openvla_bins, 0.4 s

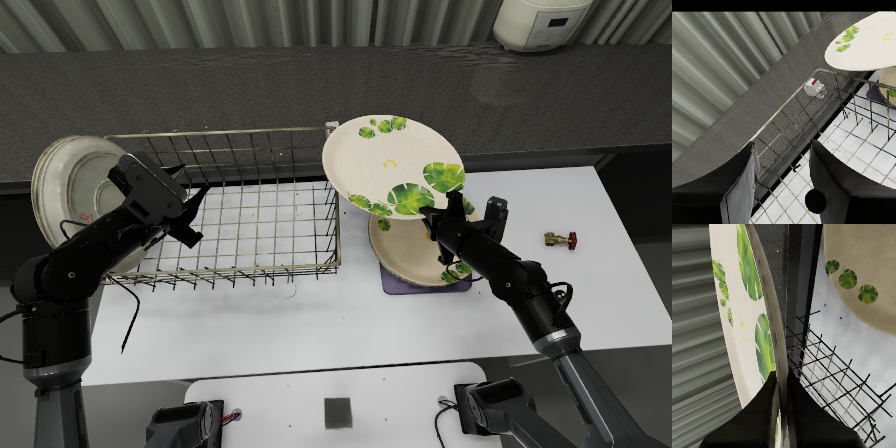R 176 -23 680, -39 -47 79, 5 85 53, 3. L -224 -64 541, 34 -57 75, 69 69 21, 40. Camera 865, 0 -47 -88

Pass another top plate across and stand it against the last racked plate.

87 109 121 125 115 92 0 160 138 131 136 115 162 120
